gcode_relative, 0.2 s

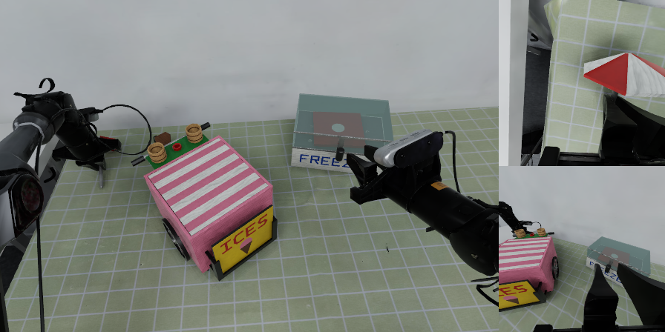R 392 -165 192, 85 45 -26, 47 -88 0, 33. L 542 401 27, 22 4 -97, 19 -98 0, 8. Camera 17 9 606, 66 3 -75, 0 -100 -5

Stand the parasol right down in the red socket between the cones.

T1 G91 G1 X0.0 Y0.0 Z0.0 A0.0 B0.0 C0.0 S33.7
T2 G91 G1 X-9.8 Y-2.8 Z22.8 A-0.4 B-4.7 C-0.3 S0.6
